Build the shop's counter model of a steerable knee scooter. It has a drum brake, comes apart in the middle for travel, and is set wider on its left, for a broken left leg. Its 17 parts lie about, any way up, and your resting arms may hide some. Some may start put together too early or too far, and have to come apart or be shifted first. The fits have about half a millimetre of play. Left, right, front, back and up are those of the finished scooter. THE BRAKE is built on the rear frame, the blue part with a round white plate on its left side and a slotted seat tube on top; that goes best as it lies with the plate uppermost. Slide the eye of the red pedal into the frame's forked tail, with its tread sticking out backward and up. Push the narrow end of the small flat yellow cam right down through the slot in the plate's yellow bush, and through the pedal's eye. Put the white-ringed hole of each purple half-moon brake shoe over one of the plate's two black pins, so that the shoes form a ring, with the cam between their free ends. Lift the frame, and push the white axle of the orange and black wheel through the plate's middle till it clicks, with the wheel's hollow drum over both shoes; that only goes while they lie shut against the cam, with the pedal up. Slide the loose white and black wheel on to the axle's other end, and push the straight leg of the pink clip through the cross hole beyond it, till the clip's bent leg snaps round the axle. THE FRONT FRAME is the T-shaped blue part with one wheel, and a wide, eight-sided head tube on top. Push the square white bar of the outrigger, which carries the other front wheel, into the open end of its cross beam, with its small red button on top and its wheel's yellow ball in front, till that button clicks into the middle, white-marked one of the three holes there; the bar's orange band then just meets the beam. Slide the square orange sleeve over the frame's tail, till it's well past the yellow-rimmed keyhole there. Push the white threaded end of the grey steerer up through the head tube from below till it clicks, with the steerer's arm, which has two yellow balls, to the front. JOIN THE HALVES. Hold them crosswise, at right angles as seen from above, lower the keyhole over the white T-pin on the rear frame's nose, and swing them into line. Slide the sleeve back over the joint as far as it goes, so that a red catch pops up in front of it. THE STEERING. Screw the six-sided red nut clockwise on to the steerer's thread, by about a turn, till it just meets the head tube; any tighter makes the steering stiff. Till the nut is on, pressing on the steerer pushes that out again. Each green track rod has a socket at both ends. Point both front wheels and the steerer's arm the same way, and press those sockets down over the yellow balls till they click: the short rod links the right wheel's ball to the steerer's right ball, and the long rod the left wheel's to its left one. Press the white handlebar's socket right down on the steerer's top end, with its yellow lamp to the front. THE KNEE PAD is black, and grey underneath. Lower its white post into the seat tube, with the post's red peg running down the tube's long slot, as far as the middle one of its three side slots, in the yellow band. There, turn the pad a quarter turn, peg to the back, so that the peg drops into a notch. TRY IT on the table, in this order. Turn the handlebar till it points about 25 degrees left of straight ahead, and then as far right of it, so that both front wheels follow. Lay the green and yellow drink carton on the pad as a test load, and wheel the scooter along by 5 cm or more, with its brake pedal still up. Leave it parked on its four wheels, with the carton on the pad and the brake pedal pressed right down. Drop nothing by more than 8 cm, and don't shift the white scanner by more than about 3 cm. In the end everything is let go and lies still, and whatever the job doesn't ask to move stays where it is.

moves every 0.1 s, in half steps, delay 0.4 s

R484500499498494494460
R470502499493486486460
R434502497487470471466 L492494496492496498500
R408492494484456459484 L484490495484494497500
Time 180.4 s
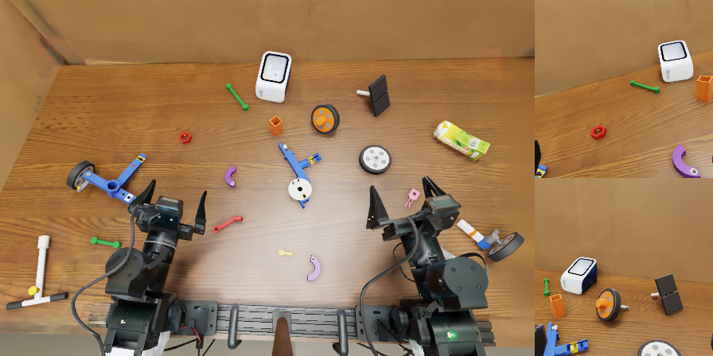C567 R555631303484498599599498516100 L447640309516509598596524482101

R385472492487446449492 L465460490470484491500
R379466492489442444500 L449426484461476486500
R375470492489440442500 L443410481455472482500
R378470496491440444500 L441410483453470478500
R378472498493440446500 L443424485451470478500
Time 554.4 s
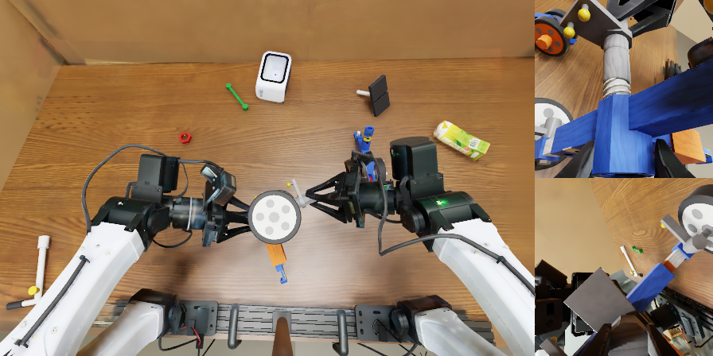C567 R514634297409538515530588463022 L489638289594535499516454413033

R518502507508500500490 L496506504
R520502505 L498506502
R516500505 L498504502
R510500504
R506500502
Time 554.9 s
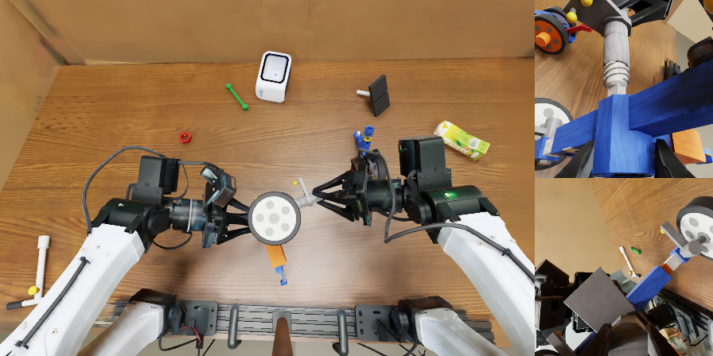C567 R517633298409538515531589465022 L489639288594535499517453413033

R506500500
R506500500
R506500500
R506500500
hold
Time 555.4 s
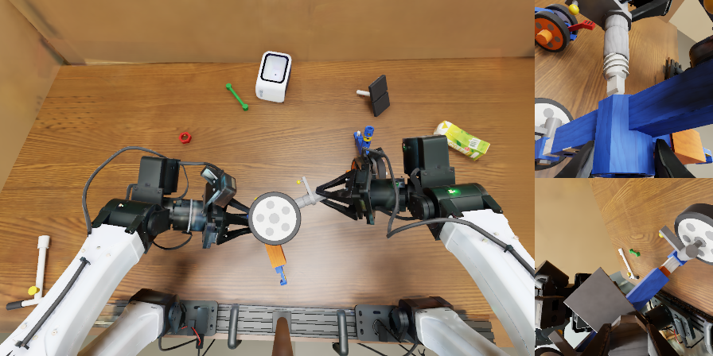C567 R518634299409538516532589467022 L489639288593536499517453413033

hold
hold
hold
hold
R500498502498498500490
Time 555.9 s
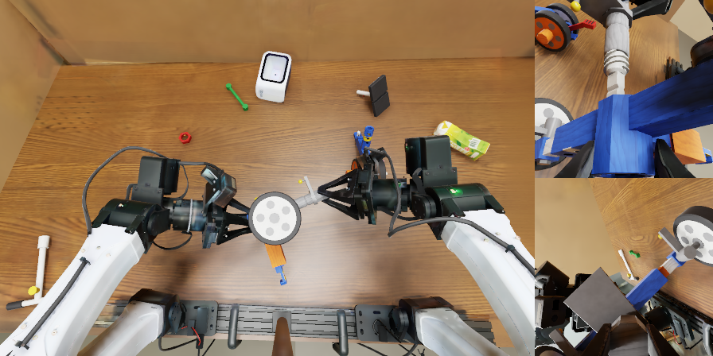C567 R519634299409538517531589467022 L489639288593536500518453413033

R500494504498494500490
R498490506500490498490
R496488506504488498490
R490494504508490498490
R486500501508494498490
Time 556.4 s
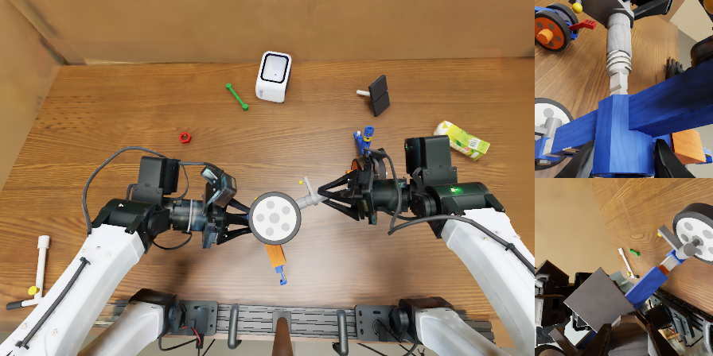C567 R519634299409539515532588465022 L489639288593536500518453413033

R486502497
R488504495
R492506492
R494508492
R496508492
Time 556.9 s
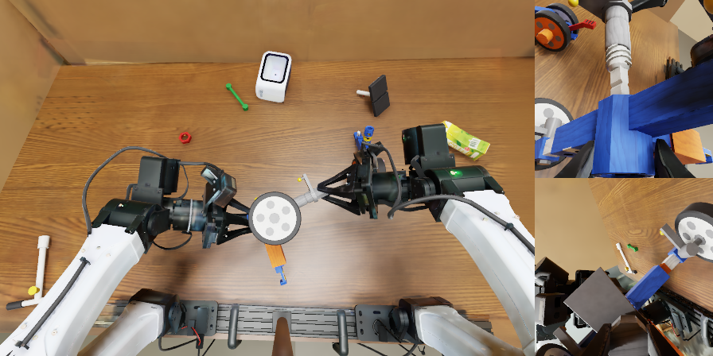C567 R518632300409539511534589468022 L489639288593536500518453413033

R496508492
R498508492
R498508494
R500508494
R500508496
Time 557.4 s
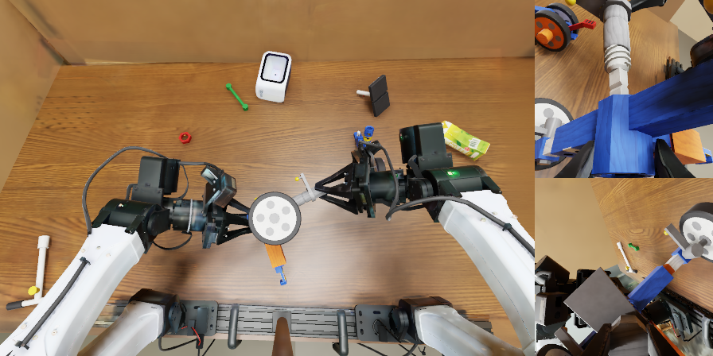C567 R517632300408539511534588468022 L489639288593536499518453413033

R502504498
hold
hold
hold
R504500498500502502490
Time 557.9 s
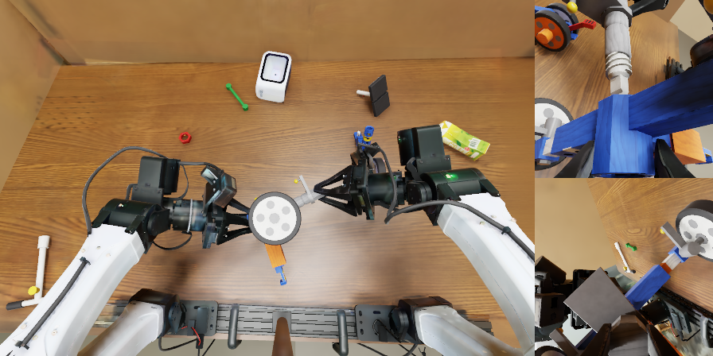C567 R517633299409540511535588467022 L489639288593536499518453413033

R508500498500506504490
R514500495500510506490
R518498495498514508490
R520498497496514508490
R516496497496514510490
R510496496496512510490
R502496494494510508490
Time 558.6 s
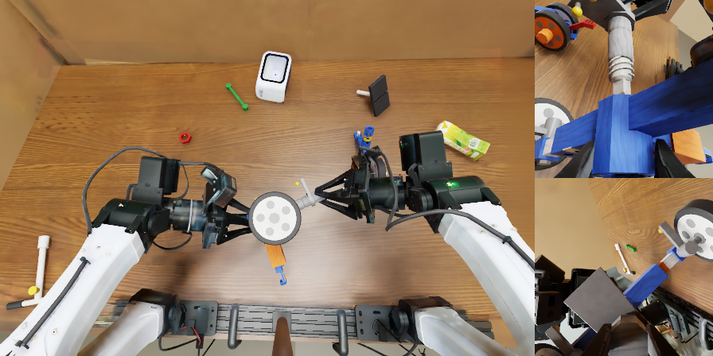C567 R518634298409539515533589468022 L489639288593536499518453413033

R494498494492506506490
R494500496492504506490
R494502498492504504490
R496502498494502502490
hold
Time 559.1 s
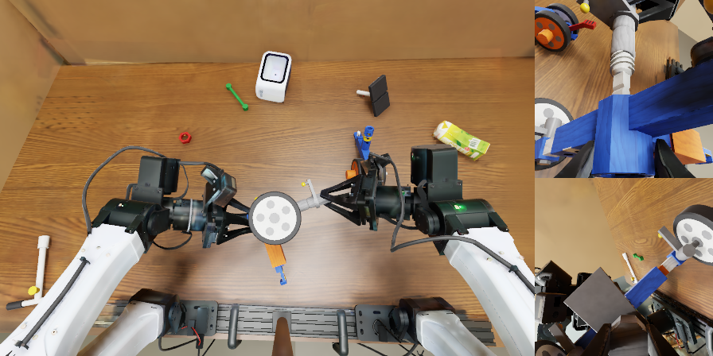C567 R520633297409535522527591468022 L489639288593536500518453413033

hold
hold
R494502498
R490502498
R488504497
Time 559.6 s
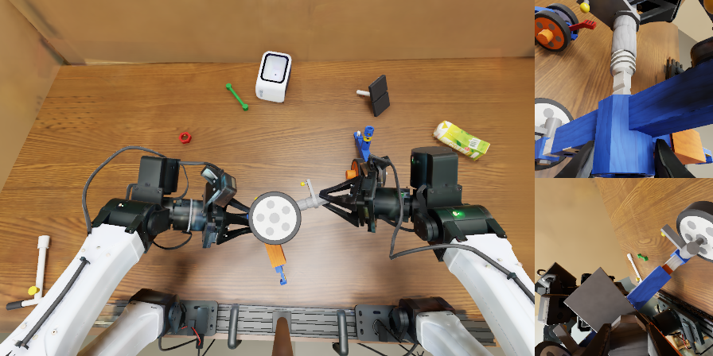C567 R519634297409534522525590465022 L489639288593536500518453413033

R488504497
R488504497
R488504497
R488504499
R488506499
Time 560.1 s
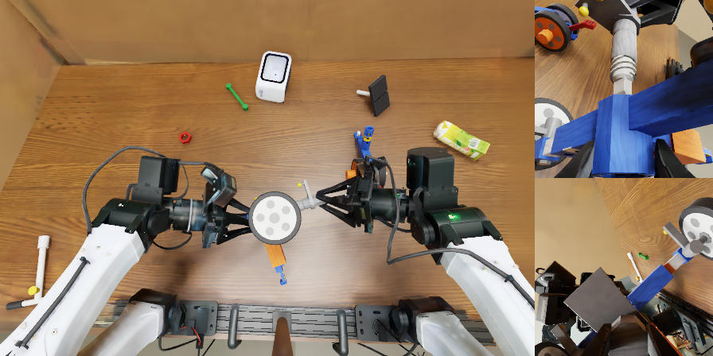C567 R517634296408534522525590466022 L489639288593536500518453413033

R488506499
R488506499
R488504499
R488506499
R488506499
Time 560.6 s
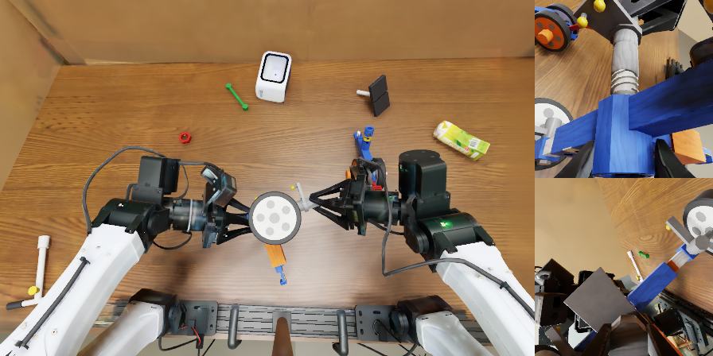C567 R514634295408534521525590466022 L489639288593536500518453413033

R488506499
R488504499
R488506499
R494504500
R498504502
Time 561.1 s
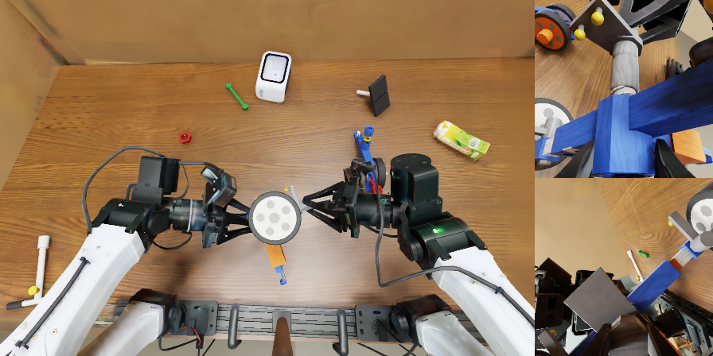C567 R511635294408534521525590466022 L489639288593536499518453413033

hold
hold
hold
hold
hold
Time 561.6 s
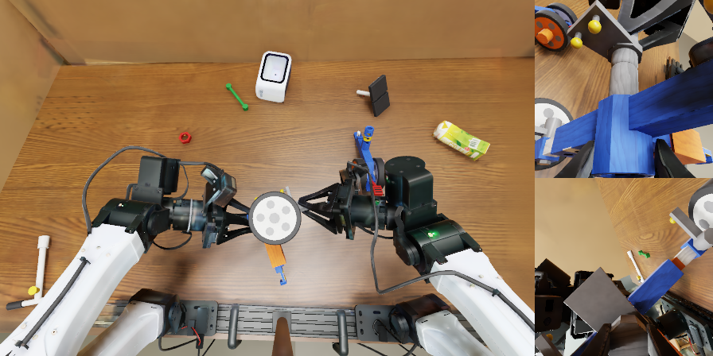C567 R509635294409534522525590464022 L489639288593536499518453413033

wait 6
R496502500
R492504498
R486504497
R486504495496500500490
R488504495
R488504495
R486504495
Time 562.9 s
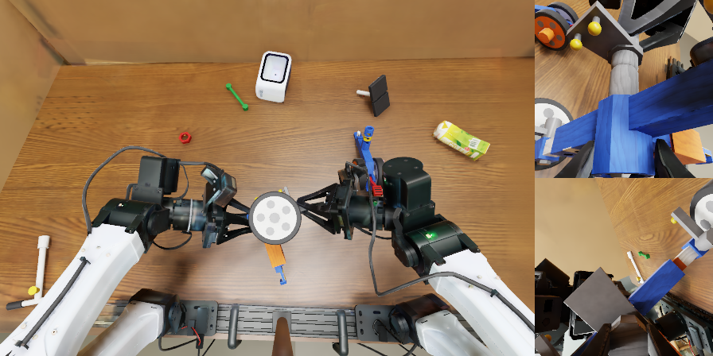C567 R508635294409534522526590466022 L489640288593537500518453413033

R488504495
R486504495496498500490
R484504493
R484504493
R482506491494496500490
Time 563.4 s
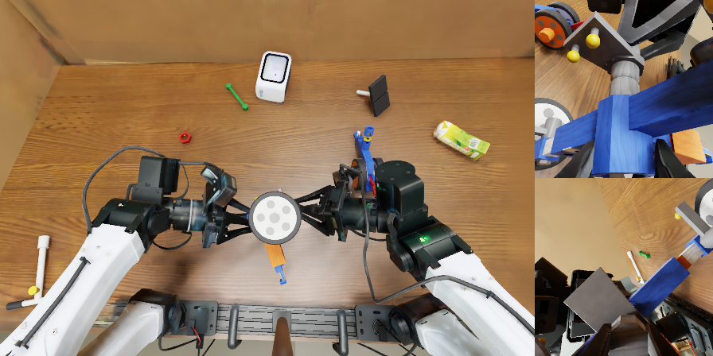C567 R505636293409534523525590466022 L488640289593537500519453414033

R500500500500500500490 L504498496
R500500500 L504498496
L504498494
L504498494
R498500494 L506496494
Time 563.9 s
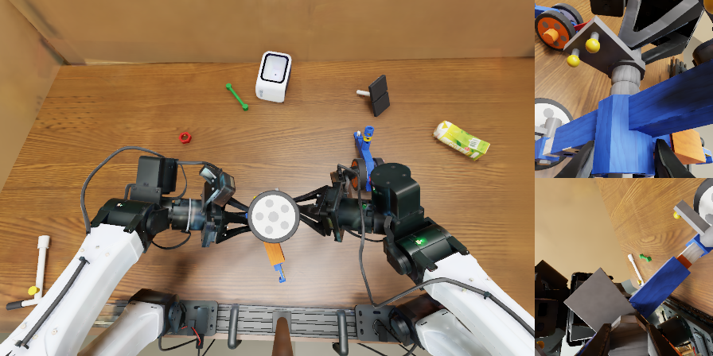C567 R504636294409535524525590465022 L488640289593537501519454413033

R498498490498494502490 L506494494500504498490
R497498488496492504490 L506492494
R495498486494490506490 L506490496500504496490
R495498484494488506490 L506490498
R495498482492488506490 L504490500502502496490
R489500483492490504490 L502494502
R483502483494490504490 L500496504
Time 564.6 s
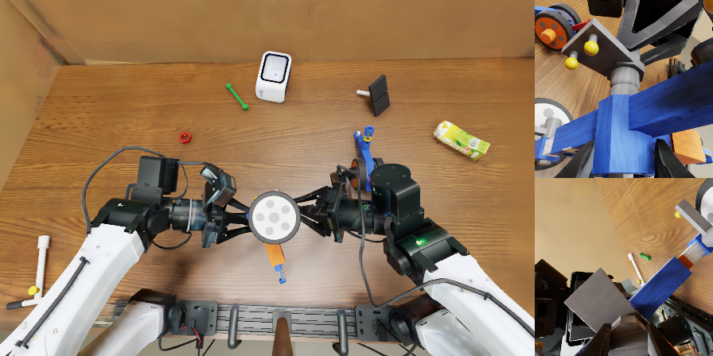C567 R504636293409534523525590466022 L489639288593536500518454413033

R479504483494492502490 L500496504
R475506481492492502490
R471506479492492502490
R471508479492494502490
R473506479492494500490
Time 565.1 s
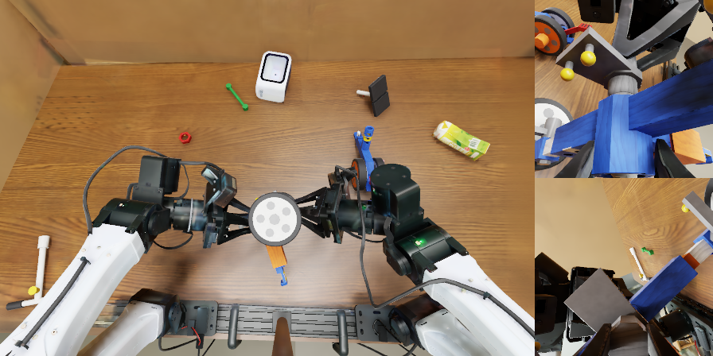C567 R503635292408532521524591466022 L489638288594535499516454413033

R473506477490492500490
R479506481490492502490
R483504481492490502490
R485502479492490502490 L500496498
R487502485494492502490 L500498498500502500490
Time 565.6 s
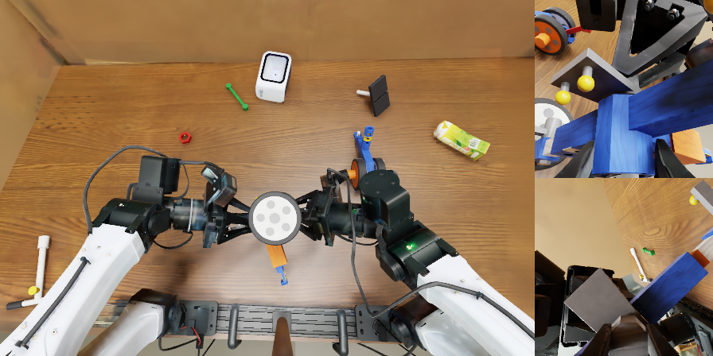C567 R499636291408533522524591467022 L489639288594535499516453413033

R489502488494494500490 L498500500
R494504494494496500490 L498502500500500502490
R496502498496498500490 L496504502
R496502498 L496504500
R496502498 L498504500
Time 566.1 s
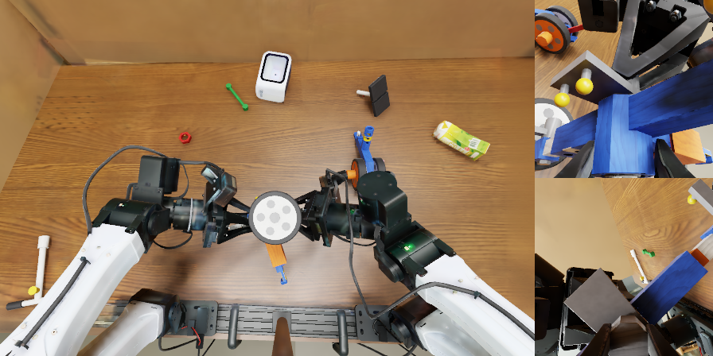C567 R499636291408533523524591465022 L489639288593536499517453413033

R496502498 L498504500
R496502498 L498504500
R496502498 L498504500
hold
hold
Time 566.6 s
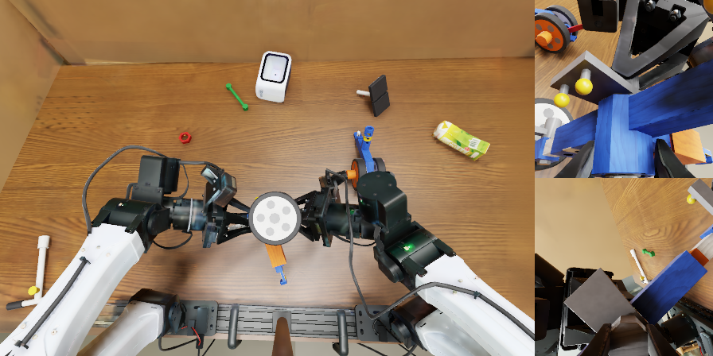C567 R499636291408533523524591465022 L489639288593536499517454413033

hold
hold
R498496498
R498496498
R498496498
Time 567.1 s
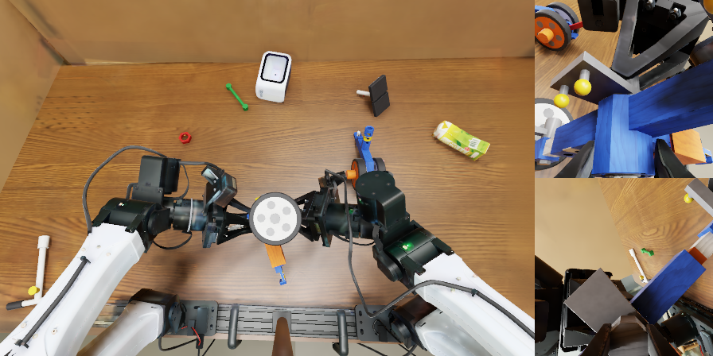C567 R499637291408533522524590464022 L489640288593537499518454413033

R498496498
R498496498
R498496498
R498496498
R498496498
R498496498
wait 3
R498498494500494500490 L500498500
R493500488498488500490 L502494500
R491500484498484500490 L504492500502502498490
R489500479498480500490 L506488500504502496490
R489500473500476502490 L508484500504504494490
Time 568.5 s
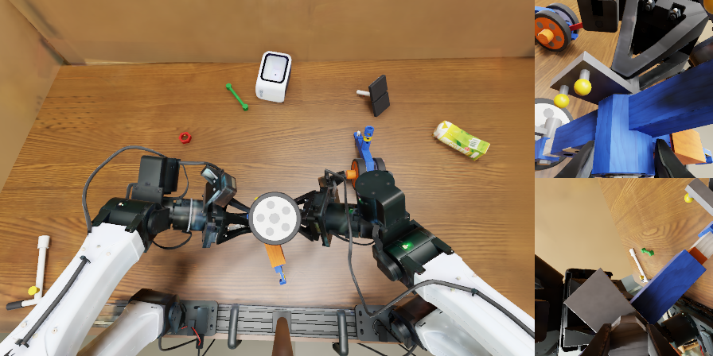C567 R498637291408534522524590463022 L489639288593536499518454413033

R486500467500474504490 L510482498504506494490
R480502463500474504490 L510484496506506494490
R474504459500476504490 L510482496506506494490
R478508457499482512490 L512482495506506494490
R480512455495486520490 L512482493506508494490
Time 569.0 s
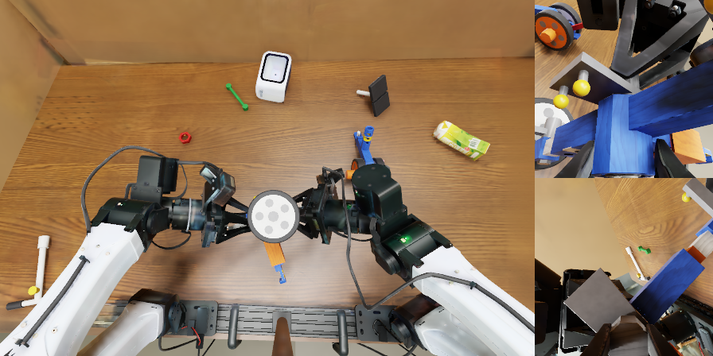C567 R498637292408535519527589462022 L488639289593536500519453414033

R482508453494480510490 L514482491504508494490
R482500455490474494490 L514480489502508492490
R480492459495470484490 L516478491502508490490
R478486461505466482490 L516478491504508490490
R478494463506466496490 L514480493504508492490
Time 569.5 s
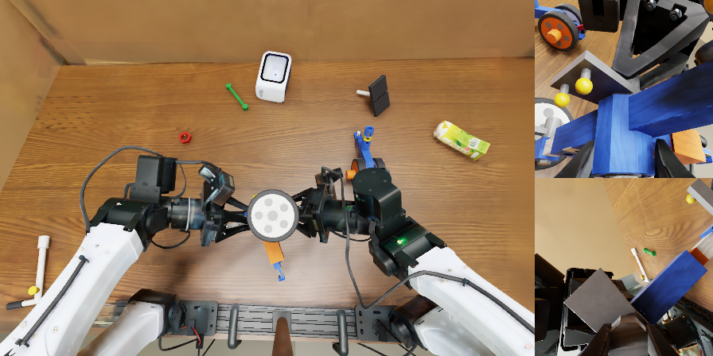C567 R497638293407531521522591466022 L487640290593538502520454413033

R478504463503466512490 L514482493506508494490
R480510461497466520490 L514480493506508492490
R482512459493468524490 L515478489506510492490
R486506449493480516490 L517476487504512490490
R489498442494490508490 L519472485503514488490
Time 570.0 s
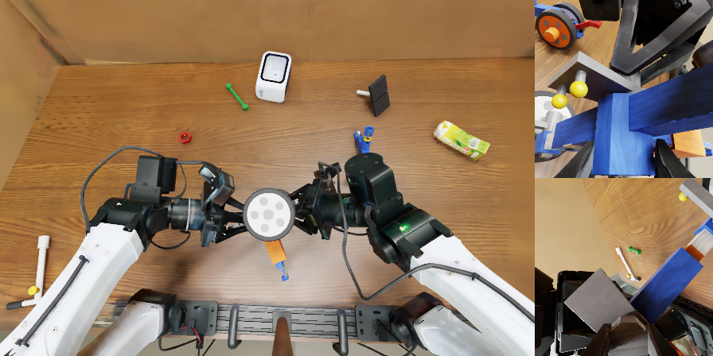C567 R497636293410541516534587464022 L487640290593538502521453414033

R489494438496500502490 L521470485505514486490
R489494438500506498490 L519472489507512488490
R487502447492498506490 L518476491506510490490
R484508453487486517490 L516478495504508492490
R482514455481474519490 L514482497504506494490
